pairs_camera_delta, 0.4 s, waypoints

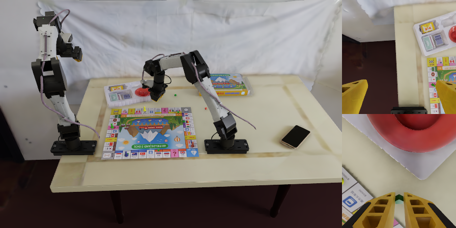R -80 -83 1559, -12 71 70, 53 -55 64, 10. L -486 -256 1295, 1 39 92, 100 1 -1, 94. Camera 923, 0 -79 -61

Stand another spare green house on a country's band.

R: position x=-108 y=+21 z=-71 rotation rx=+12.3 ry=-26.2 rz=+15.1 grip=-6 | L: position x=+0 y=+0 z=+0
